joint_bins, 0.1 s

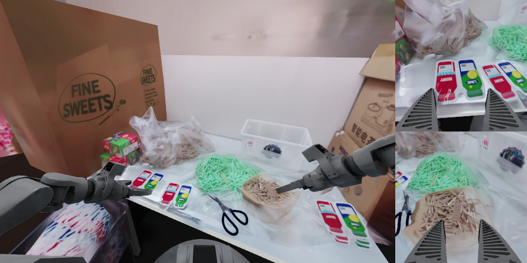R joints -97 -72 20 -119 71 -69 12, 238 -323 111, 48 31 -82, 45 -89 -7, 79. L joints 103 51 -12 -119 -43 48 -15, 287 293 45, 68 -33 -65, -44 -90 0, 114. Base. Camera -241 24 587, 90 2 -44, 2 -100 0

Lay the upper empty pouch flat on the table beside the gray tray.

154 123 101 128 136 125 119 171 127 130 129 133 129 125 125 205 128 128 128
